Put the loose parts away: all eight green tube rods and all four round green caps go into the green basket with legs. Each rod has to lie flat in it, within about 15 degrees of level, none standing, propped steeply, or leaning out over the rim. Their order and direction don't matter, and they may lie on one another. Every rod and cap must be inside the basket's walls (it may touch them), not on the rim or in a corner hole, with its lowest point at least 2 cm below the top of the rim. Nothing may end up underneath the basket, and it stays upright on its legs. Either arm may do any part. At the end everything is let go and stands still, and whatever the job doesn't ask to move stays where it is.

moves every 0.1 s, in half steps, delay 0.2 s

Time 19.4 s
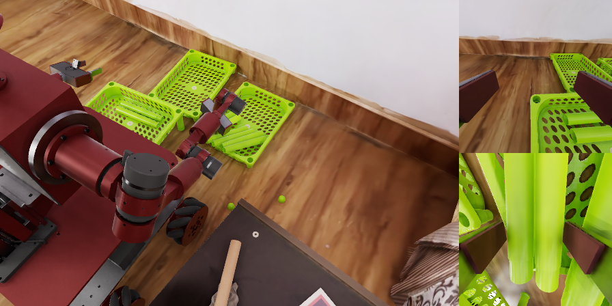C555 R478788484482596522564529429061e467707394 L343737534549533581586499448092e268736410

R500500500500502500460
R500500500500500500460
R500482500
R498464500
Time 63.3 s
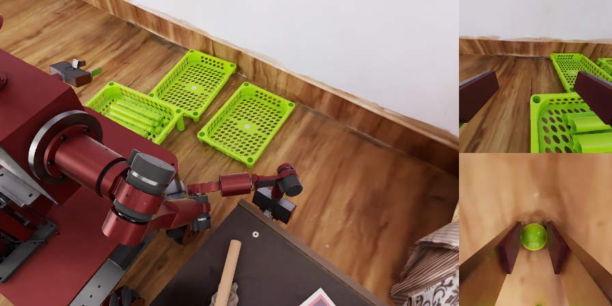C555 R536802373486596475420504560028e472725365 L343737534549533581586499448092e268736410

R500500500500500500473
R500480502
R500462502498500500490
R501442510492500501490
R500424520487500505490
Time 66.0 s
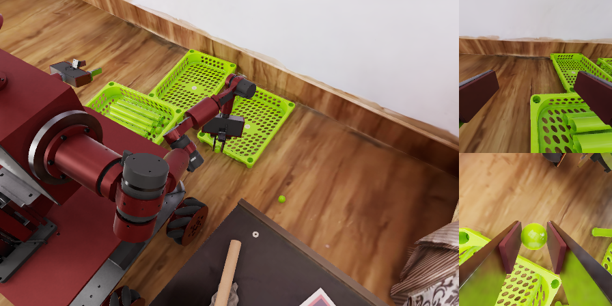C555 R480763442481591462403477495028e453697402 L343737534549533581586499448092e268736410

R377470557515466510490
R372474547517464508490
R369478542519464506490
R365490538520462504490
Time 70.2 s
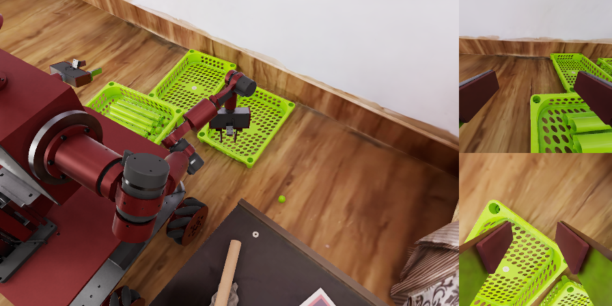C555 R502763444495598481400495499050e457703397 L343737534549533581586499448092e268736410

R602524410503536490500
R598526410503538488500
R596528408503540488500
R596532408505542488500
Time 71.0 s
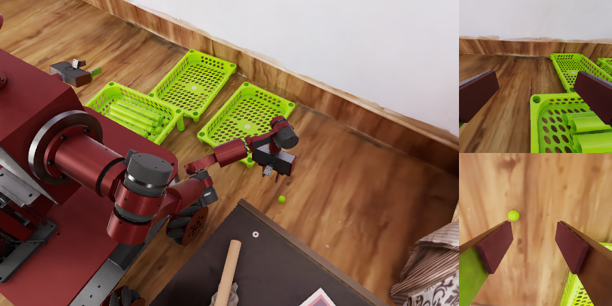C555 R545776406503599490421508560050e473717380 L343737534549533581586499448092e268736410

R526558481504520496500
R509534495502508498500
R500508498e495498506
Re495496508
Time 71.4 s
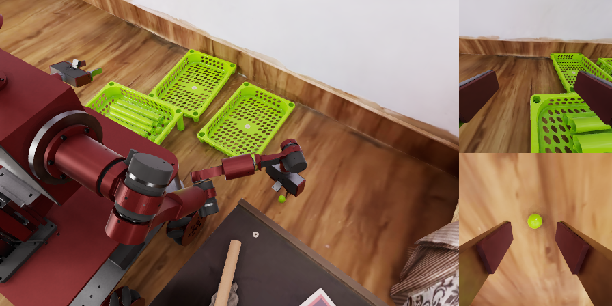C555 R552787400505600494433508574050e476719375 L343737534549533581586499448092e268736410

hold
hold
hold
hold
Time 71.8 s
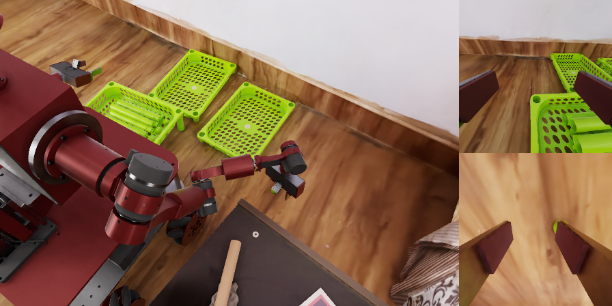C555 R552788399505600493434508574050e475719375 L343737534549533581586499448092e268736410

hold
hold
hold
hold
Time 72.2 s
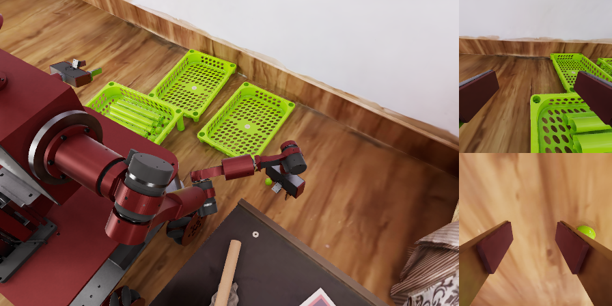C555 R552788399505600493434508574050e475719375 L343737534549533581586499448092e268736410

R489484525498484502500
R476470552496468504500
R464454579495452506500
R456442594493438509500
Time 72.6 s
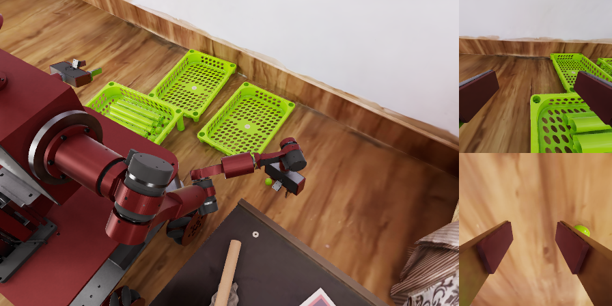C555 R551786403505600493428509568050e475718377 L343737534549533581586499448092e268736410

R462480578495438510500
R468522557497440508500
R483546526498464504500
R498558504498488502500
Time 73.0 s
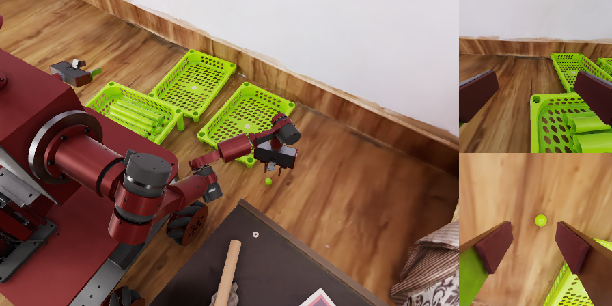C555 R542780420502600490404505529050e476713383 L343737534549533581586499448092e268736410

R500534498
R500508498
hold
hold
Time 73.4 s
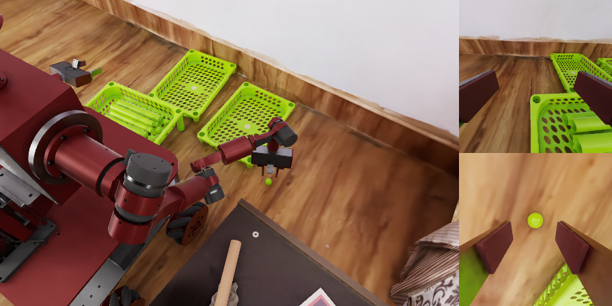C555 R541788422502599489402504517050e477714382 L343737534549533581586499448092e268736410

R500532500
R500562500
R500556498
R500544496
R500534498
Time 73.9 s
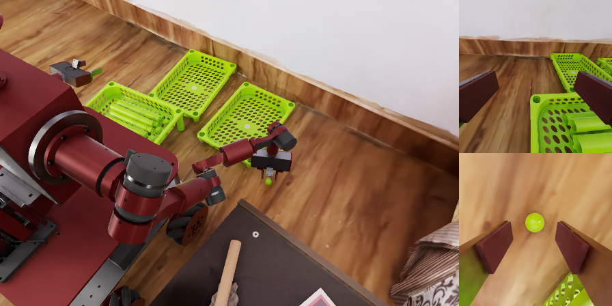C555 R541796422502599489402504517050e479714381 L343737534549533581586499448092e268736410

R500526498
R500514498502500500460
R500504498502500500460
R500500500500500498473
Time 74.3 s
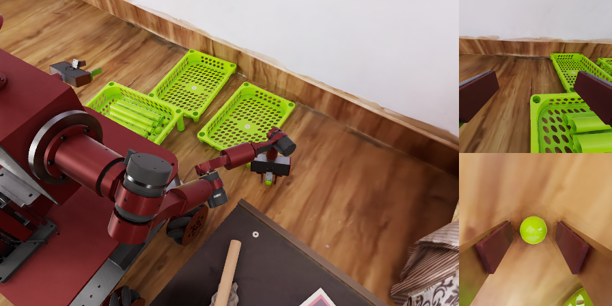C555 R541803422502599490402504518028e480715379 L343737534549533581586499448092e268736410

R500500500500500500474
R500500500500500500474
R500466502498500500490
R500434504496500502490
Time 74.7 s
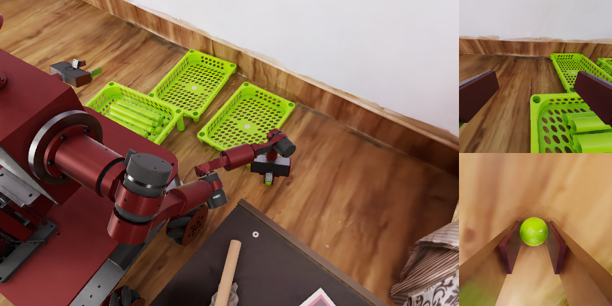C555 R541803422502599490402504518028e480715380 L343737534549533581586499448092e268736410

R499418508490500503490
R497412510483500504490
R499450508492500503490
R502488504
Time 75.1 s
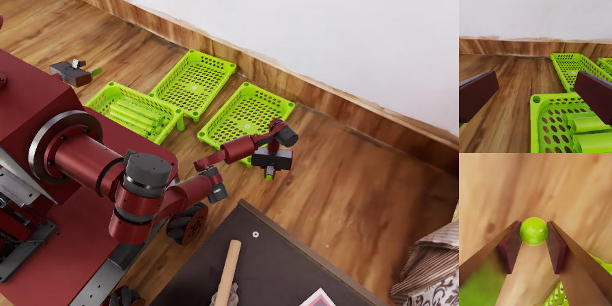C555 R541789422501599484402503518027e480712383 L343737534549533581586499448092e268736410

hold
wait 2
R471494511498492502490
R441486524498486504490
R412478537495478506490
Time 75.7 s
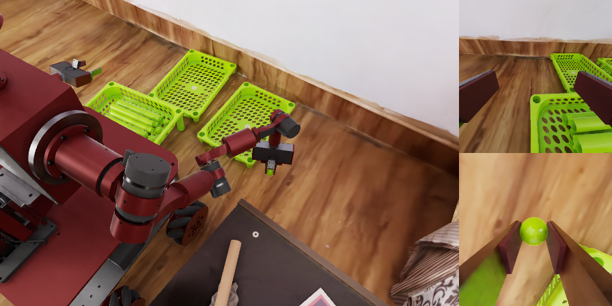C555 R540784424500598482401503517027e480709386 L343737534549533581586499448092e268736410

R389474545493470507490
R382472550491468509490
R380472554491466511490
R382472554491468511490
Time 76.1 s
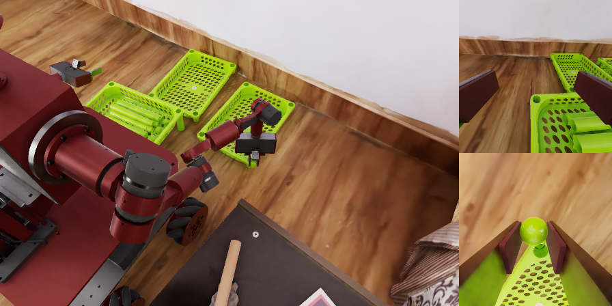C555 R520780431499597478400498499027e468709390 L343737534549533581586499448092e268736410

R380472554491468511490
R380472552493468511490
R382470552493470511490
R381470546495470512490
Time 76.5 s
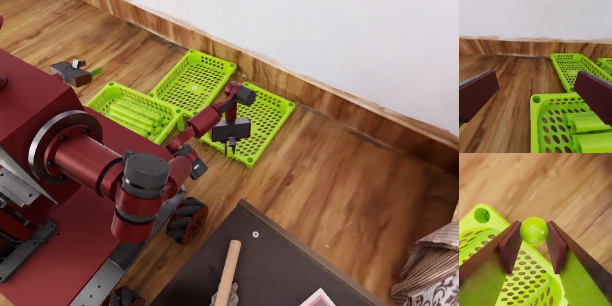C555 R491774444497595469405488472027e456702398 L343737534549533581586499448092e268736410

R379472542497470512490
R374472533497470512490
R370472527499470514490
R372476517503468512490
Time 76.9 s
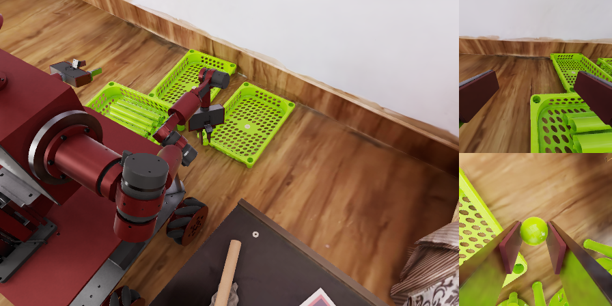C555 R468768452496594466413480454027e447696403 L343737534549533581586499448092e268736410

R372478509505468513490
R365482504507468513490
R365488500509468513490
R365508498511464513490
